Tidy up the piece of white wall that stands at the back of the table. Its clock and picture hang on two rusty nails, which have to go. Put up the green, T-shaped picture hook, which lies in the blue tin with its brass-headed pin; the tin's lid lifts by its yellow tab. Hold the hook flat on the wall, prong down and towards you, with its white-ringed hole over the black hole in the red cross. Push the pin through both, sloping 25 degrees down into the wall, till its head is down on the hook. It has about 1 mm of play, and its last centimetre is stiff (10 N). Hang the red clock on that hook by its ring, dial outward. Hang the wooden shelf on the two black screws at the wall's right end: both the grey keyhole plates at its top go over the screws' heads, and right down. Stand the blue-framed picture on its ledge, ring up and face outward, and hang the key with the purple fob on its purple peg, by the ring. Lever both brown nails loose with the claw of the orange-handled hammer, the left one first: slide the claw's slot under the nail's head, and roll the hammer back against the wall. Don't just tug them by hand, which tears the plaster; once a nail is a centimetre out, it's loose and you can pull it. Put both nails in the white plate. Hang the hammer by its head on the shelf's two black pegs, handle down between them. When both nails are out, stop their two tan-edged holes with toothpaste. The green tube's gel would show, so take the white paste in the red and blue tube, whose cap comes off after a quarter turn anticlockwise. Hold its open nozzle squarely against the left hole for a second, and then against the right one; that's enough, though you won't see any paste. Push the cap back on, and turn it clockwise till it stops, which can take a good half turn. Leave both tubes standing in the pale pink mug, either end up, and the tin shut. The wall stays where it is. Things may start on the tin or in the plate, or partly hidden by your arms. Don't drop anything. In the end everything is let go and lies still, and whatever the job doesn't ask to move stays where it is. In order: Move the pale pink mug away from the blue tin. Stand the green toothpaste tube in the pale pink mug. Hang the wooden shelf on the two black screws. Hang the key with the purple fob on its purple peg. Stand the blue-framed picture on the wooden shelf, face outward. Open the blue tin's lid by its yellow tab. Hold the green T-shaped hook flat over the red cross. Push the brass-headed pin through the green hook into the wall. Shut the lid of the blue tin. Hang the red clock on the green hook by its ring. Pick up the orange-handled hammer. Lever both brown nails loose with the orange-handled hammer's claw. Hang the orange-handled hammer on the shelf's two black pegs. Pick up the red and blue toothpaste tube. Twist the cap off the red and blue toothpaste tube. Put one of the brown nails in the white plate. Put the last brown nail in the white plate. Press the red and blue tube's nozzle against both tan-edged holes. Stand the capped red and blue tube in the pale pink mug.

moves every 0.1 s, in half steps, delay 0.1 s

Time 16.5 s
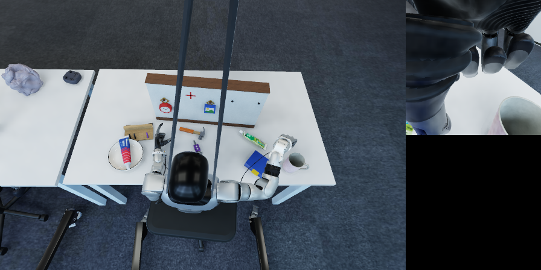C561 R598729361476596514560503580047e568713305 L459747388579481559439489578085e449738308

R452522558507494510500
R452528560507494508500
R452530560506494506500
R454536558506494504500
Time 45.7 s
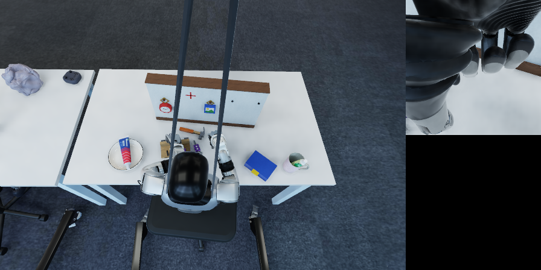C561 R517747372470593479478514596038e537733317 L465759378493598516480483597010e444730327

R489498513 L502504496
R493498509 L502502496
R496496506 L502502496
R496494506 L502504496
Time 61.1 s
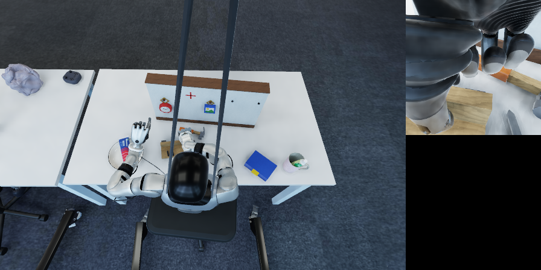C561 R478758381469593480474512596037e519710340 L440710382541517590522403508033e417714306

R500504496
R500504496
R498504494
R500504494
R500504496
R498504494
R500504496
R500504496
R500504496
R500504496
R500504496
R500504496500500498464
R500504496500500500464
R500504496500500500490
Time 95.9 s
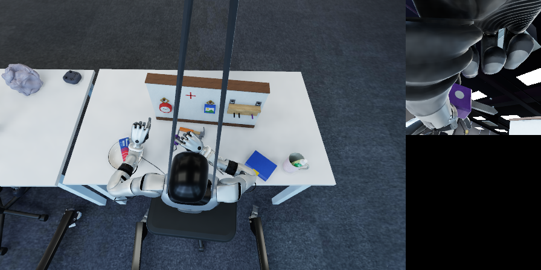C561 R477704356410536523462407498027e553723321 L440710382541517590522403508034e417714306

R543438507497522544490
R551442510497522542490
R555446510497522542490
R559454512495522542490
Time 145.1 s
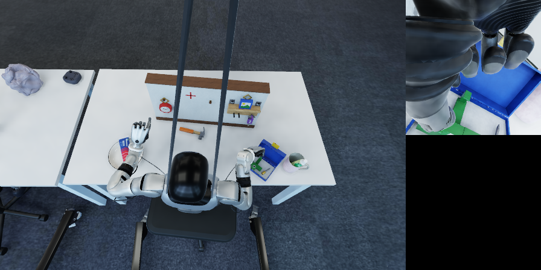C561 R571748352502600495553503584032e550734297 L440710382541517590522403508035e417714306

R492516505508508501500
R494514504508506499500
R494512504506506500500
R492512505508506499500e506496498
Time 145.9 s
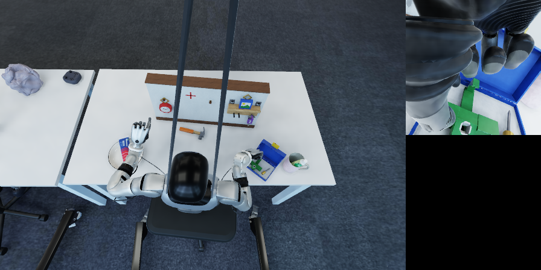C561 R569753351500600499560500580032e550734296 L440710382541517590522403508035e417714306

R498496504
R498494504
R498494504
R498494504
R496494504
R498494504
R498496504
R496496504
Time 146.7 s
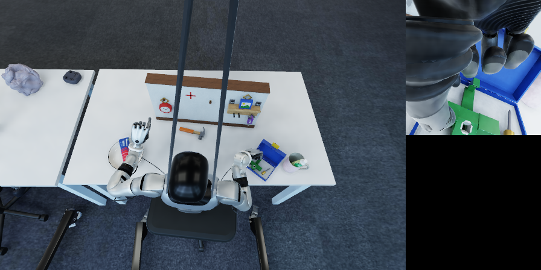C561 R569753351501600499560500580032e549734296 L440710382541517590522403508035e417714306

R496496504
R498496504
R498496504
R498496504
R498496504
R496496504
R496496504
R498496502
R498496502
R498496502
R498496502
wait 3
R498504502
R500510502
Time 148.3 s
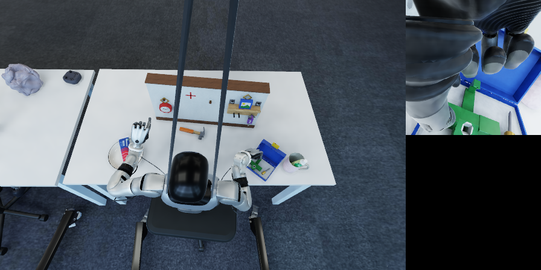C561 R569753352501600500559499580032e549734296 L440710382541517590522403508035e417714306

R500516502
R500520500
R500520498e514492499
R500520498e520490500
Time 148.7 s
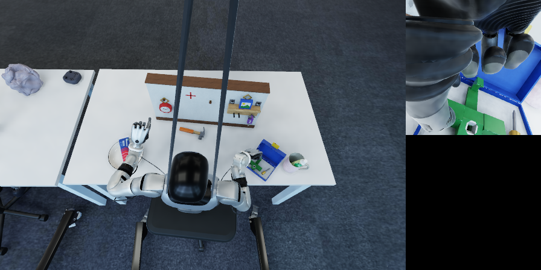C561 R569755352502600501559498581032e549734296 L440710382541517590522403508035e417714306

R500522498
R496524500
R500518502
R500514500
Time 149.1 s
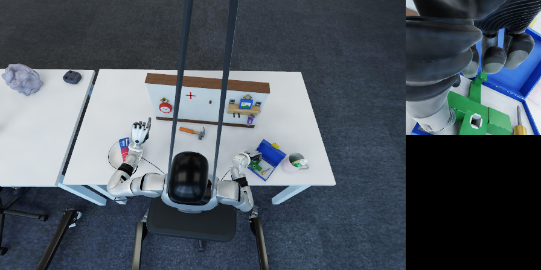C561 R569758352502600501559498581032e551733296 L440710382541517590522403508035e417714306

R500508498e508494503
R500504498e510494503
R500504498
R498504500
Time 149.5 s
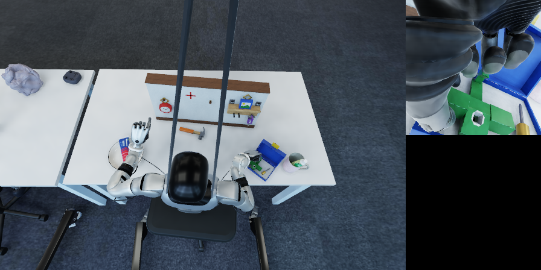C561 R569759352502600501559498581032e552733296 L440710382541517590522403508035e417714306

hold
hold
R502502500500502500470
R502500500500502500470
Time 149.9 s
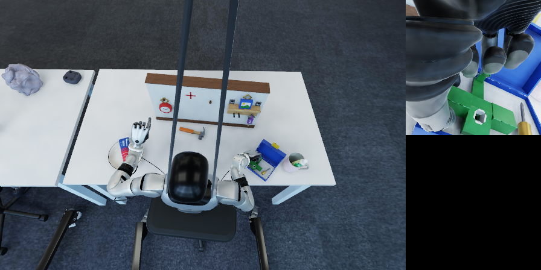C561 R569759352502600501559499581017e552733296 L440710382541517590522403508035e417714306

R500500500500502500486
R500500500498500500486
R500500500500500500486
hold
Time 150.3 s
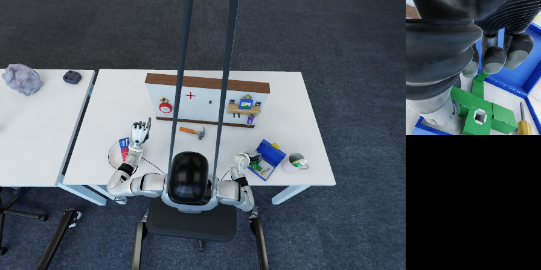C561 R569759352501600501560499580017e552732296 L440710382541517590522403508035e416714306

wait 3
R500476500 L522500500497510510500
R498452500500498500490 L546502500496522520500
R492442501500488500490 L566506499494532529500
R486446503502480498490 L570510497494534529500
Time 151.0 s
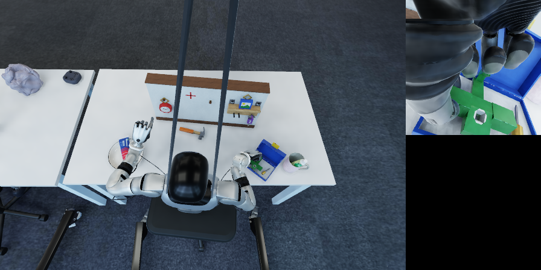C561 R569754352502600500558499581017e554731295 L446709382548522585531405507035e416712308

R474462502504468498490 L570512497492534529500
R466474501504460498490e528476478 L568512499492534531500
R460480503504454496490e526474478 L568514499492534531500
R456482507504452494490 L566516499490532531500
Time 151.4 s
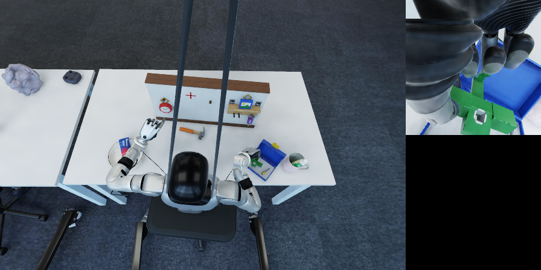C561 R565748352504600502539496592017e558728293 L458710382560533573547412501035e416709314

R454486507504454494490 L566516497490532531500
R456484507503454490490 L564516497490532531500
R454484507503454488490 L564516499492532531500
R455482509503454488490 L564518499490532531500
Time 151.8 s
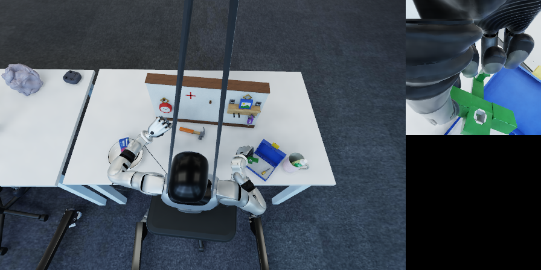C561 R557746353508599506513493599017e561724291 L470711382566546560561421493035e418707321

R455484509503456486490 L564518499490532531500
R455484509503456484490 L562518499490532531500
R453484510503456482490 L562518499490532531500
R455480513504456480490 L562518499490532531500
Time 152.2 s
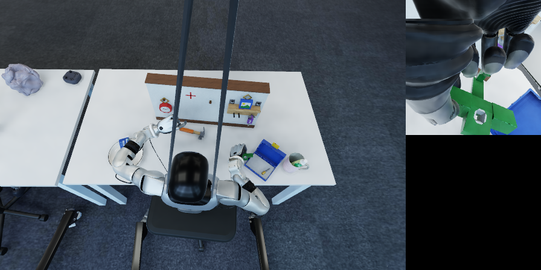C561 R549743355515598510486492599017e564722291 L482712382567559544571432482035e422704330

R453482514504458478490 L562516499490530531500
R453484514504458476490 L562516501490530531500
R451484514504460474490 L560516501492530531500
R451484514504460474490 L560516501492530531500
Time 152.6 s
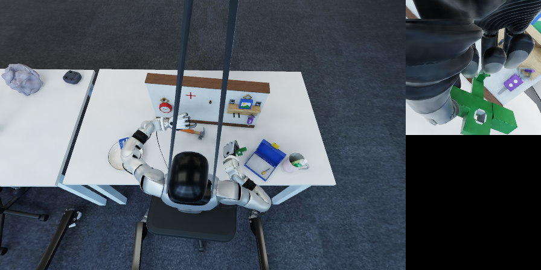C561 R541740357524595517461493592017e565720295 L494713382563572529577444469035e430701340

R451484516504462472490 L536512501494520523500
R451488516502462472490 L512508501495508512500
R449488516502464470490 L496504502
R449488516502464468490 L502496500
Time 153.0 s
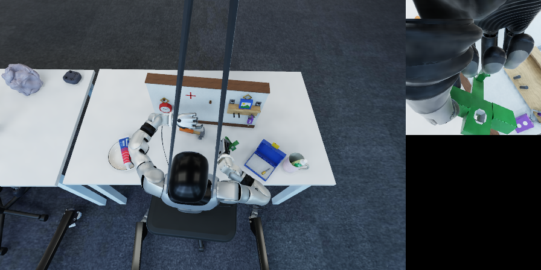C561 R532737361534590527440499580017e564720302 L498715382558578522579451464035e436698345

R447488516504466468490 L502496502
R449490518503468466490 L502496502
R449492520501470464490 L502496502
R452492522501472462490 L504494502
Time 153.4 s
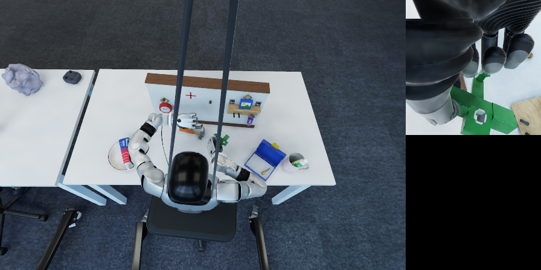C561 R522734364544581538425509566017e561720312 L498715382558579522580451464035e436698345

R450494522501474462490 L504494500
R450494522501474460490 L504494500
R452494524501478462490 L504494500
R460496523499482464490 L504494502
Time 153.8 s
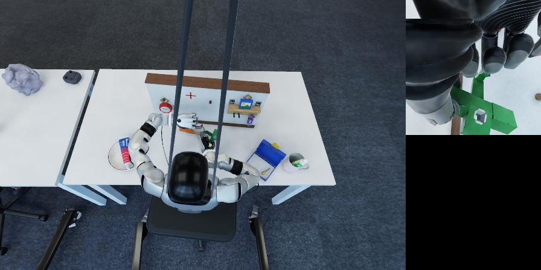C561 R512732368553570549418525552017e555719323 L498715382558579522580451464035e436698345

R467498519500486472490 L504494502
R477496518500490476490 L502494502
R481496515501494482490 L504494500
R483494515501496486490 L504494500
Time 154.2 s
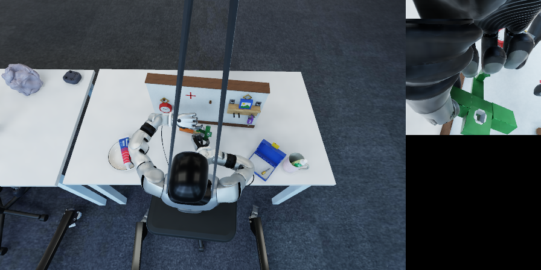C561 R506731371558561554419537545017e550717330 L498715382558579522580451464035e436698345

R485496513501496488490 L504494500
R487494513501496488490 L504494502
R489492511501496490490 L504494502
R489492511501498490490 L502494502
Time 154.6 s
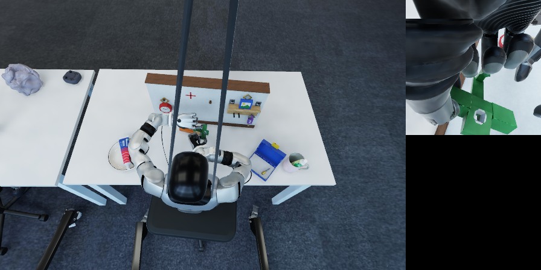C561 R504731372560557556420542542017e547716332 L498715382558579522580451464035e436698345

R491492511501498492490 L504494500
R495494508 L504494500
R498494506 L504494500
R498494504 L504494502
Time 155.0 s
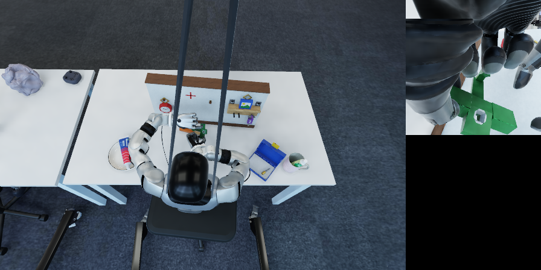C561 R503731373561555557421545541017e546715334 L498715382558579521580451464035e436698345

R498494506 L502494502
R498492506 L502494502
R498492506 L502494500
R498492504 L502494500
R498492504 L504494500
R498492504 L502494502
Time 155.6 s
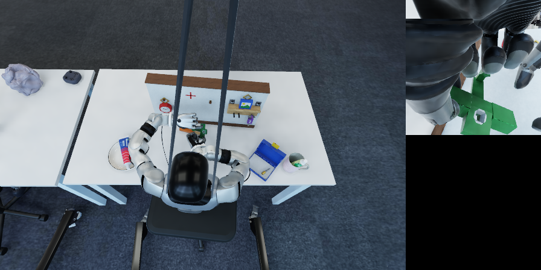C561 R503731373562555557421546541017e545715334 L498715382558579521580451464035e436698345

R498492504 L502494502
R498492504 L502494502
R498492504 L504494500
R498492504 L504494500
R498492504 L504494500
R500494504 L502494502
R500494506 L502492502
R500494506 L502494502
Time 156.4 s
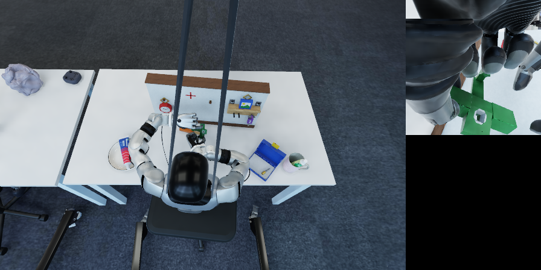C561 R502731373561555557421545541017e545715334 L498715382558579522580451464035e436698345

R500494504 L502494500
R500494504 L504496500
R500494504 L504496500
R500494504 L502496500
R500494504 L502496500
R500494504 L502494500
R500494504 L504496500
R500496504 L504496500
L502496500
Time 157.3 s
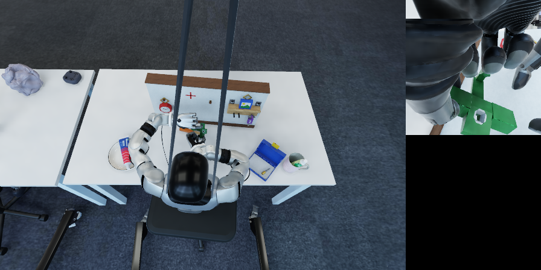C561 R502730374561555557421545542017e545714334 L498715382558579522580451464035e436698345

L502494500
L502494500
L502496500
L510502503
L517510507
L519514511
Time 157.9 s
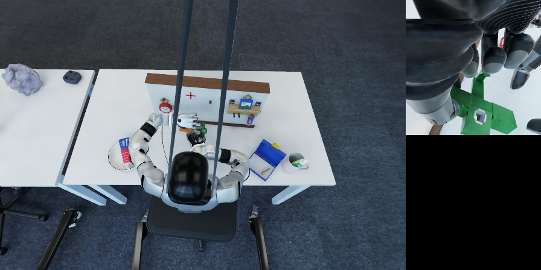C561 R503730374562555557421545542017e545714334 L499716382558578521579451464035e437698345

L513510511500498498500
L511508509
L513506509
L513510509
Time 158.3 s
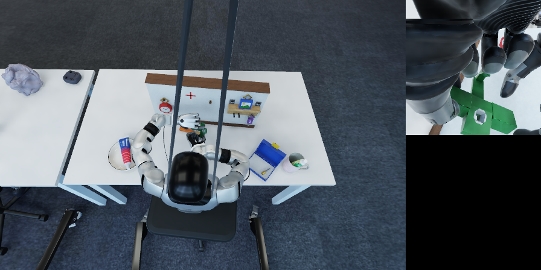C561 R503730374562555557421545542017e545714334 L501718383559578521579450465035e440700346

L513510507
L509504507
L506500504
L502498504
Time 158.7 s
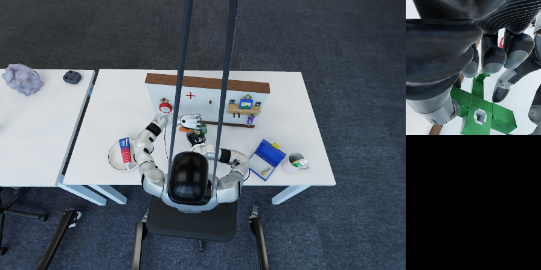C561 R503730374562555557421545542017e545714334 L503720384559578521579450465035e441700347

L502496502
L502496502
L504496502
L504496502
L504496500
L502496500
L502496500
L502496502
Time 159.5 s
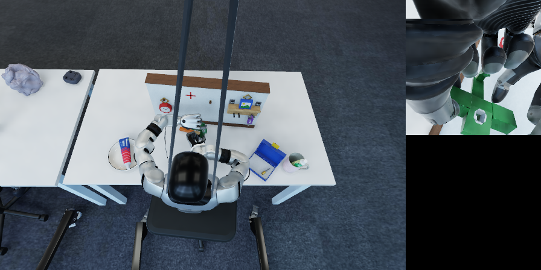C561 R503730374562555557421545542017e545714334 L503720384559578521579450465035e441700347

L502496502
L502496502
L502496502
L502496502
L502496502
L500496502
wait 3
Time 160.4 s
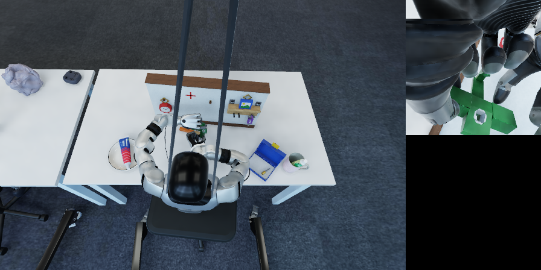C561 R503730374562555557421545542017e545714334 L503720384559578521579450465035e441700347

L500500500500500500464
L500500500500500500464
L500500500500500500484
L500500500500500500484
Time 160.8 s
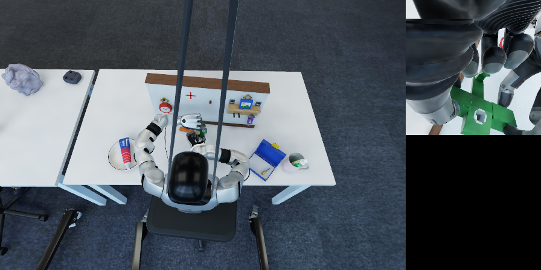C561 R502730374561555557421545542017e545714334 L503720384559578521579450464018e441700347

L500500500500500500484
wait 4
R500500500500500500517
R500500500500500500517
R500500500500500500514
hold
hold
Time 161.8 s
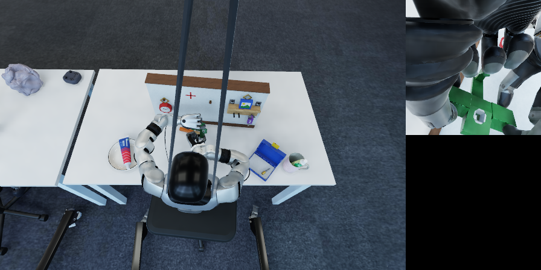C561 R502730374561555557421545542027e545714334 L503720384559578521579450464018e441701346

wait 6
R493490486500502502500 L493494509501490488490
R486478473 L485490515500480476490
R512484471499504508500 L480482522501474466490
R548496478497506510500 L482476523501474462490
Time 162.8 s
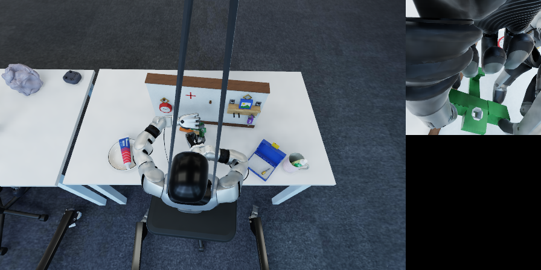C561 R501728371561555557421543543027e546715333 L500720386563573527577443472018e439703345

R575510488497510512500 L483474519501476466490
R573512490497508514500 L485478517502480470490
R574514494499508516500 L487478515502482472490
R546506497501504512500 L493486511500488480490
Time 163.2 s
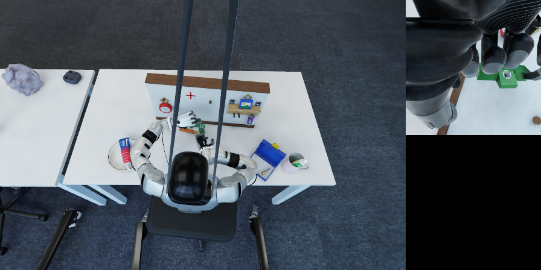C561 R517731369563560550423540549027e556714326 L497717390571561536570431481018e436708341

R544506497501504512500 L493486509500488480490
R552510494499504514500 L491486509500486478490
R577518490499510514500 L487486511500484474490
R546508495501504512500 L493486509499488482490
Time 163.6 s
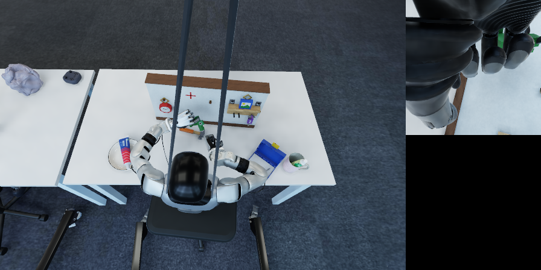C561 R528734368561565545423537552027e564712316 L496716391574553543563423487018e435711339

R544506495503506514500 L493486509501488482490
R553512490501506514500 L491488509498486480490
R577518484499512514500 L487490513498484474490
R548506494501506512500 L491490509501490482490
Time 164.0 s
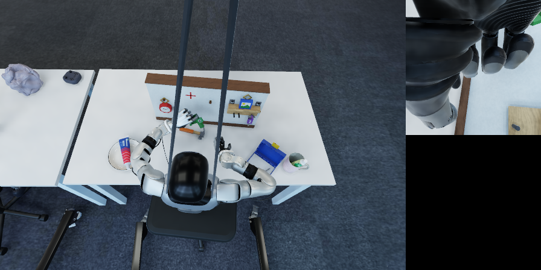C561 R536736366559569542423532555027e569709307 L494714393575546548557418491018e435714338

R548506494501508512500 L491490509501488482490
R557514486499510514500 L487492511500486480490
R579524478497514514500 L485488511498482474490
R549510488501508512500 L490490507501488482490
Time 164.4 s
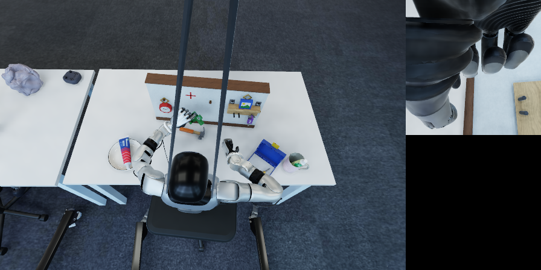C561 R548740363556574537424527559027e572703298 L492713395575537555547412495018e436717336

R549510488501508514500 L488490507501488482490
R556516478499510516500 L489490509500488480490
R578524468497516516500 L487490511498484474490
R551510482501512512500 L490492507499488482490
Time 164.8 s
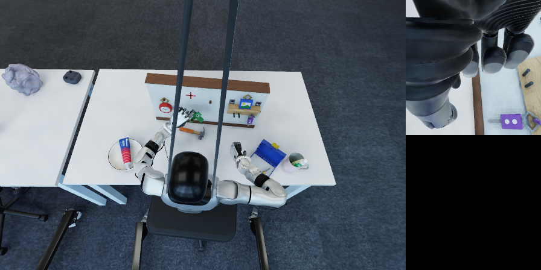C561 R557743359551579533425522563027e573697293 L490711397574528561537407498018e437719335

R551510480501512512500 L488494507499488482490
R554518470499512514500 L489492509501486482490
R573526456495516514500 L487492511500484476490
R550514474499512510500 L488494507499488484490
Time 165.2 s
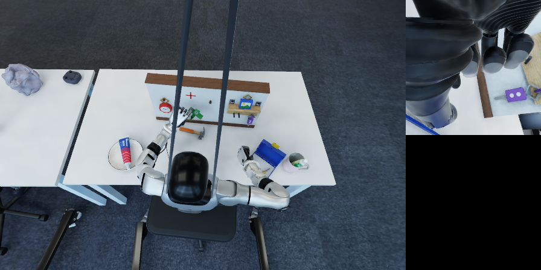C561 R566746354547583529428516568027e573692290 L488709399571520567527404501018e439722334

R548514470499512510500 L488496507499488484490
R551522458497512514500 L489494509499486482490
R566530443495516516500 L487492511498484476490
R549518462497512510500 L488498507499490484490
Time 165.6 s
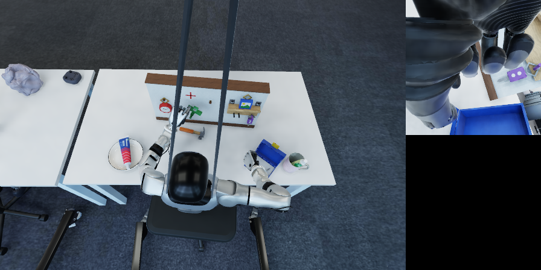C561 R573749348541587526431511572027e573689289 L486708401567513573516401503018e442723334

R545520456495514508500 L488498507499488484490
R544524445493514511500 L488498507499488482490
R549530434493516513500 L489496509498486478490
R540522449495512508500e497502484 L490498507499488484490
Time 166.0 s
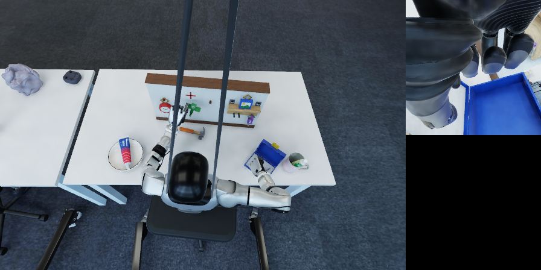C561 R580753341535591522436506576027e572689287 L484706403562507578506400504018e445725334

R526512468496508504500 L489498509500484480490
R513504487 L485494513500480474490
R508500497 L486494521500482474490
R507506489 L490492525500486480490
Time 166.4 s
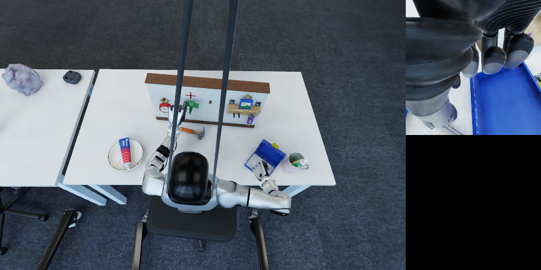C561 R582754338534592522438505578027e572689286 L481705406553499585491400504018e450726334

R507506487 L496498520499492488490
R507506487 L501502514500496494490
R507506487 L505502512
R507506487494502498500 L509502513
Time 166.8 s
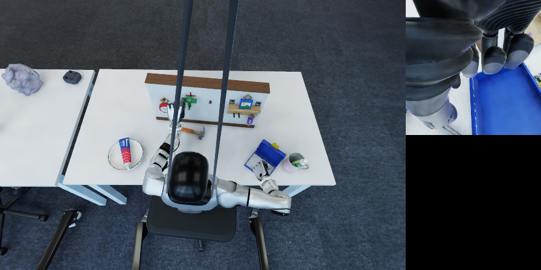C561 R582754338534592522438504578027e572689286 L479705410548496588486401503018e453724337

R507506487494502498500 L511502513
R507504491 L511504513
R505504492 L511504507
R505504492 L510504501
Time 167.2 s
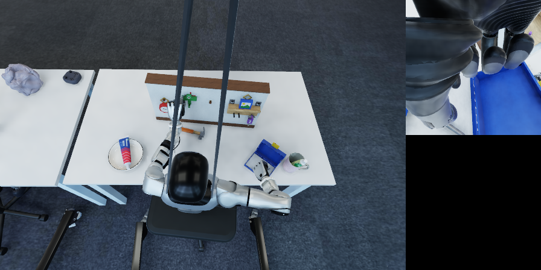C561 R582754338534592521438505578027e572689286 L479705413548496588486401503018e455722339

R505504492 L512502497
R505504492 L514498495
R505504492 L514498495
R505504492 L512498495
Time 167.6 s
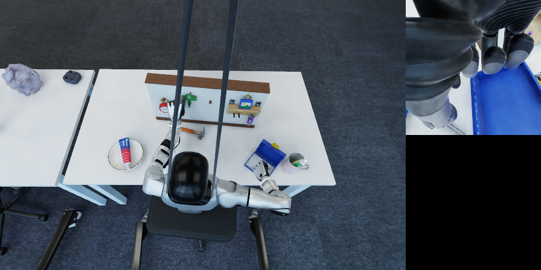C561 R582754338534592521438505578027e572689286 L479705413548496588486401504018e455721340

R505504492 L512498495
R504504494 L512498495
R502502496 L512498495
R500502496 L512498495
